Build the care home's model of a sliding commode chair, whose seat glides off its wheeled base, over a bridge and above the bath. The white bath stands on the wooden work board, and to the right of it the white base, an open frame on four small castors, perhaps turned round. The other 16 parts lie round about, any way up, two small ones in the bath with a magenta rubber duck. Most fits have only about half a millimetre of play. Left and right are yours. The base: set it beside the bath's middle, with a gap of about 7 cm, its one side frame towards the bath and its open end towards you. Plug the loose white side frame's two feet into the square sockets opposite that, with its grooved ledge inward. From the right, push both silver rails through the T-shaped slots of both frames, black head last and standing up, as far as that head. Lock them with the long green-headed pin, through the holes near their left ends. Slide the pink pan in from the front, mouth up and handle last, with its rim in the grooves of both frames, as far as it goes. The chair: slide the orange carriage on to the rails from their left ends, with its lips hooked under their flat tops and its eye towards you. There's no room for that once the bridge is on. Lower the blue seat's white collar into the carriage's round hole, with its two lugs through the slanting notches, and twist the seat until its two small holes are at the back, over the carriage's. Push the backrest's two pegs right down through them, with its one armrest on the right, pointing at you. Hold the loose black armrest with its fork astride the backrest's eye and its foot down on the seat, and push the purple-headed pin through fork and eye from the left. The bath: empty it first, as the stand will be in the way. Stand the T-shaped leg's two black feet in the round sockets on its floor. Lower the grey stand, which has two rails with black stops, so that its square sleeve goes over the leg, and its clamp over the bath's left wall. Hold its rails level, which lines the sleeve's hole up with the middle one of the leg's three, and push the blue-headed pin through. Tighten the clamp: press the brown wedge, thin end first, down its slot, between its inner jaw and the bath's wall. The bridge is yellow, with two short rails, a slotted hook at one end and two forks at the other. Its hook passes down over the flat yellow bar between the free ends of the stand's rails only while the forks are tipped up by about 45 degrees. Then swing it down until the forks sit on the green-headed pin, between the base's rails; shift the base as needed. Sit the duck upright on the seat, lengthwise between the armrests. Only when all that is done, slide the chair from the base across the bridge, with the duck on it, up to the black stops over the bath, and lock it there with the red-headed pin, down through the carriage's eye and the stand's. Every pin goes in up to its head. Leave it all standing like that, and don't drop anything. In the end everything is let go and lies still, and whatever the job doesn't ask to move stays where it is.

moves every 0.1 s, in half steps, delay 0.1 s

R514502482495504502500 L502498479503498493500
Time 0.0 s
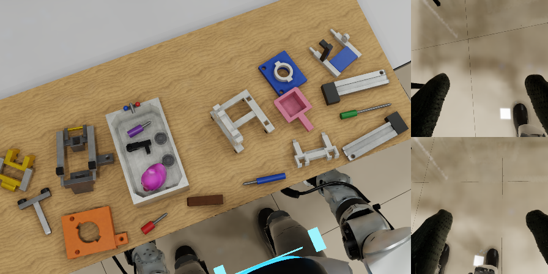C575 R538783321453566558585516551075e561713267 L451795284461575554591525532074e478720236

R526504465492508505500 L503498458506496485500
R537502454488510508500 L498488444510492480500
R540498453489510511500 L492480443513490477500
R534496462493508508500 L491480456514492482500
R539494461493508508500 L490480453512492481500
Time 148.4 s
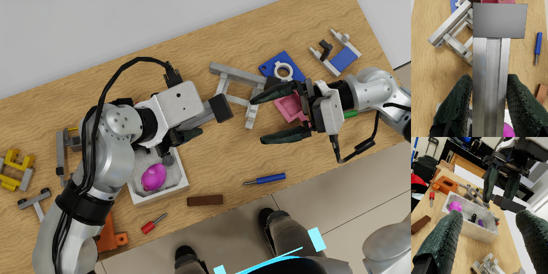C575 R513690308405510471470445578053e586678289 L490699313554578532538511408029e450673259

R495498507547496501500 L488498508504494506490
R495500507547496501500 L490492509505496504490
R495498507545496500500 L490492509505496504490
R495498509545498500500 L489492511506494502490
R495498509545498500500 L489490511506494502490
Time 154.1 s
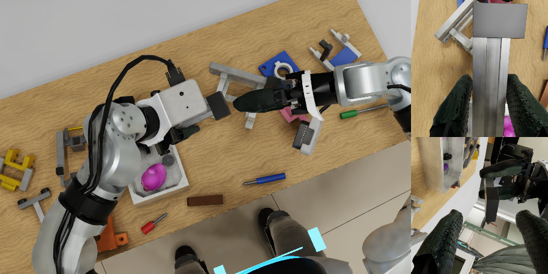C575 R507690315406534492470409472053e581683292 L489698314549580535539515409029e450671259

L490490509504494501490
L487490510504494500490
L487488510504494500490
R485502494500500500483 L489488511504496500490
R473502492500500500483 L489490511504496501490
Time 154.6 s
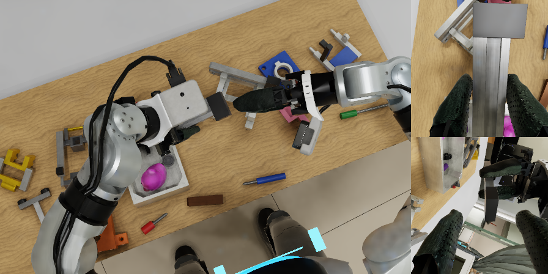C575 R507690315406534492470409472050e581683292 L489698314549580535539515409029e450671259

R473502492500500500491 L489490511506494502490
R479504494 L489490511506494502490
R480506496 L489488511506494502490
R480506496 L490488509504496501490
R482510497 L490488509504496500490
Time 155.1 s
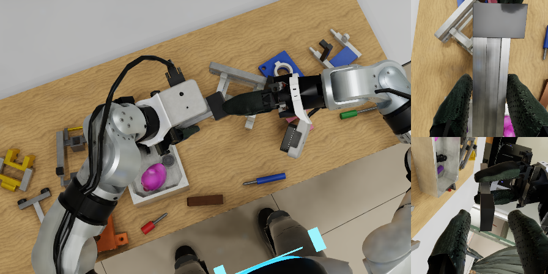C575 R502690314406533491471408472037e579684293 L489698314549580535539515409029e450671259

R486508497 L489490511506494500490
R488508498 L489488511506494502490
R488506498 L489490511506494502490
R486508497 L490490509504494501490
R486506497 L490490509504494501490
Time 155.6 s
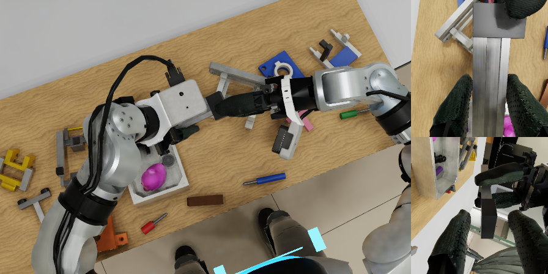C575 R499691313406533491471408473037e577685293 L489698314549580535540515409029e450671259

R490506498 L490490509504494501490
R494504500 L490488509506496502490
R496504499 L492488510506496500490
L492488510506496500490
L492488510506496500490
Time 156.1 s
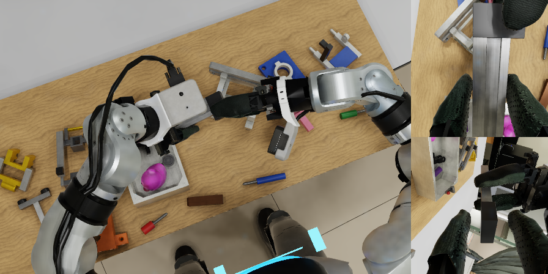C575 R498691313406533491471409472037e576686294 L489698314549580535540515410029e450671259

L489488511504496501490
L489488511504494501490
L489490511504494501490
L490492509506494502490
L489490511506494502490
L490490509504496500490
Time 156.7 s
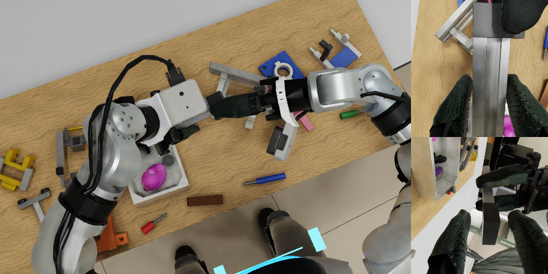C575 R498692313406533492470409472037e576686294 L489698314549580535540516409029e450671259

L490490509504494500490
L490490509504496500490
L489492511504494501490
L489490511504494501490
R500500500500500500464 L489492511504494501490
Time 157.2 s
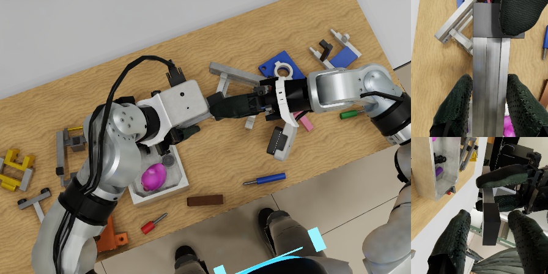C575 R498692313406533492470409472037e576686294 L489698314549580535539516409029e450671259

R500500500500500500464 L490492509504494501490
R500500500500500500478 L489490511504494501490
R500500500500500500488 L490490509504494501490
R500500500500500500488 L489490511504494501490
R500500500500500500488 L490490509504494501490
L489490511504494501490
L490490509504494501490
L489490511506494502490
L489490511506494502490
L489490511504494501490
L489490511504494501490
L489490511504494501490
L490490509504494501490
L490490509504494501490
L490492509504496500490
L492492510504496500490
L492492510504496500490
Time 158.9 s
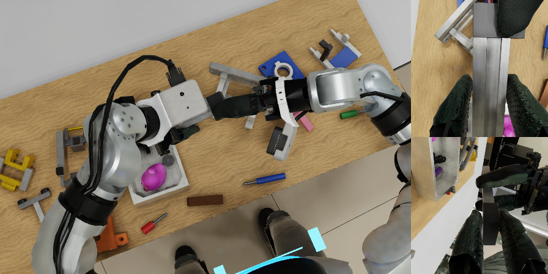C575 R498692313406533492470409472014e576686294 L489698314549580535539516409029e450671259

L490492509504494501490
L491492507504494501490
L491492507504496501490
L491492507504496500490
L490492509504494500490
L492492510504494501515
L490492509504494501515
L490492509504494501512
R500496500 L493492506
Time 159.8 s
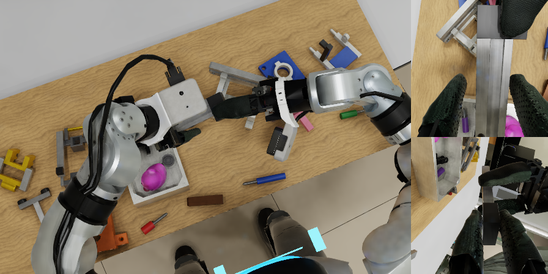C575 R498692313407534491469409471014e576686294 L489698314548580535540516410041e450670259

R500496500 L493492508
R500496500 L493492508
R499496502 L493492508
R499496502 L493494506
L493494506
L485480501
L476468495
L471460491
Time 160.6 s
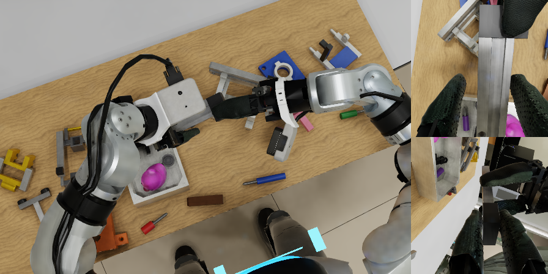C575 R498692313406534491470409471014e576686294 L488697314548580536540516410042e450670259

L474460490
R508496501485506505490 L478454485503500499500
R516494502473510509490 L478452481500500500500
R522494500464514510490 L485456479509500493500
R522490498461514511490 L492464477517496485500
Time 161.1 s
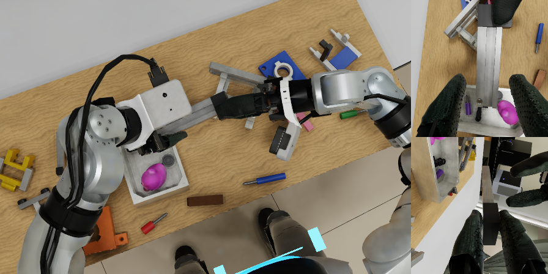C575 R499692313405530492471406483014e578687292 L483688310548580536540517410042e447665254

R524492499459514512490 L502472477527496476500
R524492499459514512490 L512474479532496474500
R529492498460514510490 L516476481533494470500
R531492497461514511490 L521472480534496468500
R536494497460514510490 L525480480529492464500
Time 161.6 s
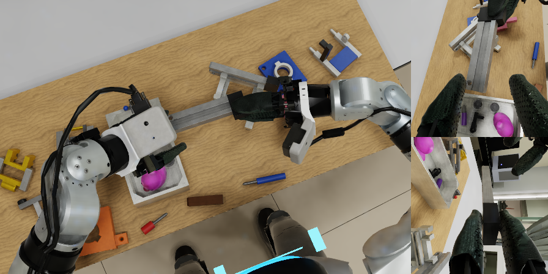C575 R505692314402521497478404516014e584687287 L484685304560563550547523415042e442672244

R536496495460512510490 L530486479527488463500
R538496496460512510490 L540500486520482465500
R538500496460512510490 L548510493514476469500
R540502496462512509490 L550528504503468475500
R540504496462512509490 L549546513496466483500
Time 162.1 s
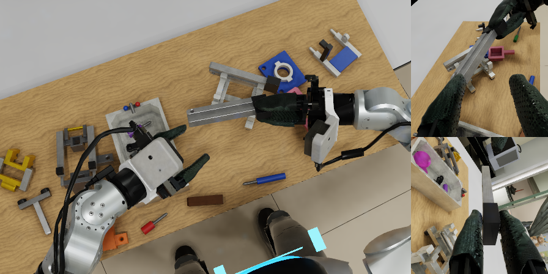C575 R514693314401515503488413548014e591685280 L493688301566539564563518424042e441684236

R527502496474506507490 L530538512494474493500
R527502496474506505490 L525550514488472498500
R534508496470508505490 L526562521484466498500
R530510495475508503490 L524552516486474499500
R528508494473508504490 L521558517485472505500
